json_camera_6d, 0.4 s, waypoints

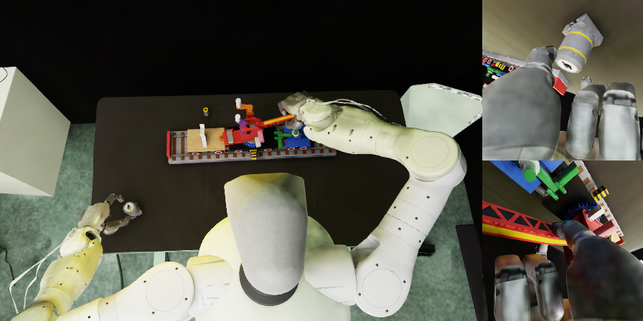R 149 -138 1224, -16 30 94, 14 95 -28, 13, tips -28 -86 195, -26 -105 196, -15 -76 99, 4 -80 92, 22 -87 79. L -399 170 1245, 45 5 89, -48 -83 29, 56, tips -41 73 198, -39 139 197, -12 79 97, 5 80 91, 24 86 80. Camera 1301, -1 -32 -95
{"right": {"position": [0.149, -0.138, 1.224], "rotation": [0.978, -0.083, 0.193, 0.136, 0.950, -0.281], "gripper": 0.013, "thumb": [-0.028, -0.086, 0.195], "index": [-0.026, -0.105, 0.196], "middle": [-0.015, -0.076, 0.099], "ring": [0.004, -0.080, 0.092], "little": [0.022, -0.087, 0.079]}, "left": {"position": [-0.399, 0.170, 1.245], "rotation": [-0.755, 0.556, 0.347, -0.476, -0.830, 0.292], "gripper": 0.056, "thumb": [-0.041, 0.073, 0.198], "index": [-0.039, 0.139, 0.197], "middle": [-0.012, 0.079, 0.097], "ring": [0.005, 0.080, 0.091], "little": [0.024, 0.086, 0.080]}}

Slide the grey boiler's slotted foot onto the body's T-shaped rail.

{"right": {"position": [0.149, -0.138, 1.224], "rotation": [0.978, -0.082, 0.192, 0.135, 0.950, -0.281], "gripper": 0.004, "thumb": [-0.028, -0.086, 0.195], "index": [-0.026, -0.105, 0.196], "middle": [-0.015, -0.076, 0.100], "ring": [0.004, -0.080, 0.092], "little": [0.022, -0.087, 0.079]}, "left": {"position": [-0.385, 0.174, 1.279], "rotation": [-0.745, 0.574, 0.340, -0.497, -0.817, 0.292], "gripper": 0.058, "thumb": [-0.041, 0.073, 0.198], "index": [-0.038, 0.138, 0.197], "middle": [-0.012, 0.079, 0.097], "ring": [0.005, 0.080, 0.091], "little": [0.024, 0.086, 0.080]}}
